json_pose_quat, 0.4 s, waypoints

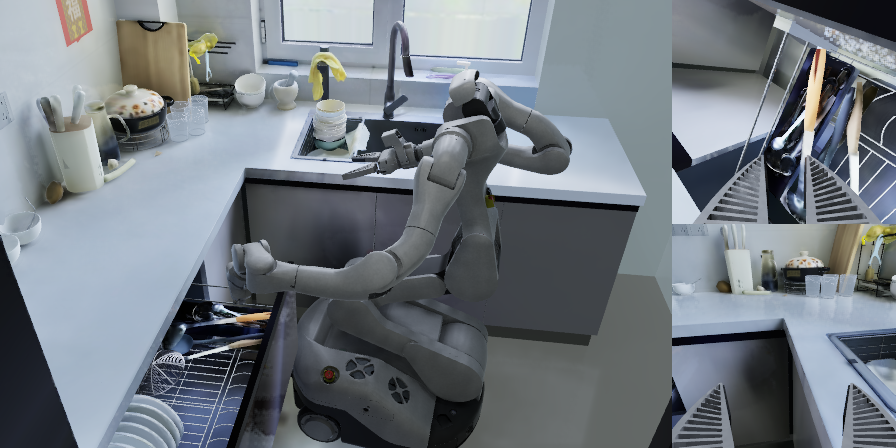R 217 -252 53, 94 2 -35, 1 -100 -2, 119. L 403 327 -75, 40 -43 -81, -46 67 -59, 39. Base. Camera -247 1573 1109, 22 -79 -56, -96 -27 0
{"right": {"position": [0.217, -0.252, 0.053], "rotation": [0.012, -0.822, 0.004, -0.569], "gripper": 0.119}, "left": {"position": [0.403, 0.327, -0.075], "rotation": [0.130, -0.295, 0.904, -0.281], "gripper": 0.039}, "base": [0.000, 0.000, 0.000]}

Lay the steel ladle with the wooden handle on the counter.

{"left": {"position": [0.440, 0.317, -0.172], "rotation": [0.151, -0.230, 0.950, -0.149]}}
